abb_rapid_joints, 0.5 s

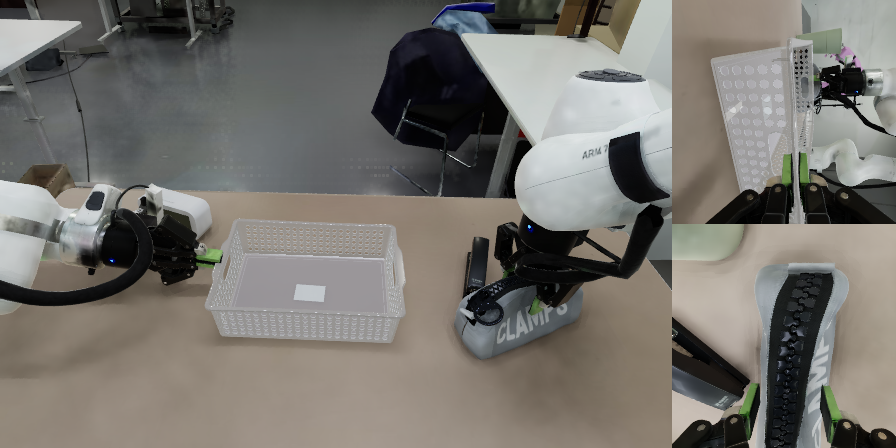R joints 7 -12 9 -147 4 135 78, 416 -287 57, 0 0 -100, -89 -45 0, 53. L joints -108 -42 111 -135 -53 125 51, 465 196 76, -3 -99 -15, 0 -15 99, 5. Camera -66 7 570, 79 -1 -62, 1 -100 2
T_ROB_R: MoveAbsJ [6.9,-11.7,8.8,-146.6,3.9,135.1,77.8], vmax, fine, tool0;
T_ROB_R: g_MoveTo 53.1;
T_ROB_L: MoveAbsJ [-107.9,-42.2,111.1,-135.5,-53.1,124.9,51.3], vmax, fine, tool0;
T_ROB_L: g_MoveTo 4.9;

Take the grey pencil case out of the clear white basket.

T_ROB_R: MoveAbsJ [6.8,-12.1,8.8,-146.5,3.9,134.7,77.6], vmax, fine, tool0;
T_ROB_R: g_MoveTo 65.2;
T_ROB_L: g_MoveTo 0.2;
